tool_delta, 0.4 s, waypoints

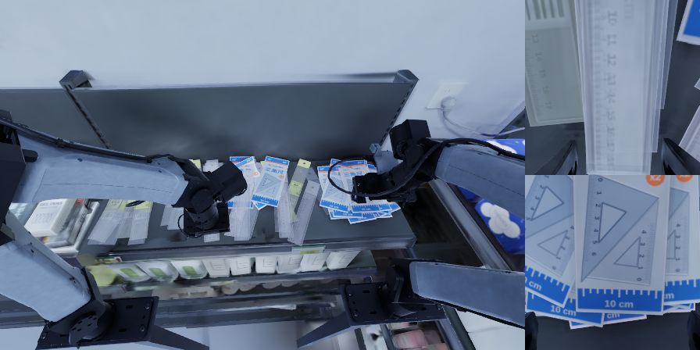R 306 491 346, -2 95 32, 100 0 6, 94. L -121 551 278, -4 98 19, 99 1 17, 54. Camera 573, 2 77 64, 100 -3 0

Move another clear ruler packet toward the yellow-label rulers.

R500500500500500500501 L507510468500500504499
